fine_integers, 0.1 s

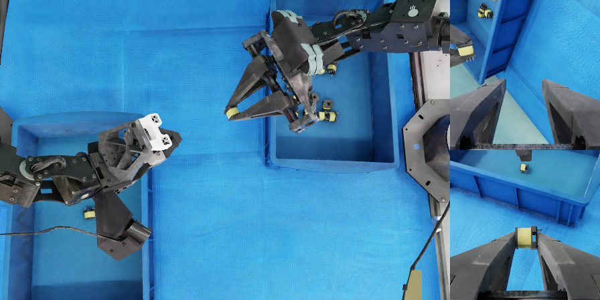R 25 -32 206, -43 80 -42, 89 45 -5, 15. L -31 69 210, 35 -65 -67, -28 61 -74, 29. Camera -163 9 802, 21 -4 -98, 0 -100 4
2513,-3226,20630,-11044,-17414,-6506,1488,-3093,6918,21026,-6086,26227,-11481,2895

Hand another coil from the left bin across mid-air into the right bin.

4012,-6054,19090,-12174,-18000,-6222,0,-4058,8901,19832,-5823,26991,-10345,2990
